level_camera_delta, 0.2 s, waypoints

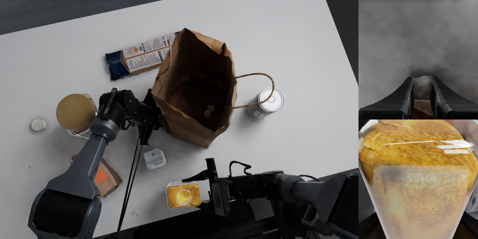R 37 705 -79, -92 39 -11, -12 0 99, 52. L -51 774 123, 37 93 -5, 13 0 99, 16. Camera 791, 2 99 17, 100 -2 0

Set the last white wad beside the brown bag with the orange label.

R498493500500500504487 L500497500500500500491
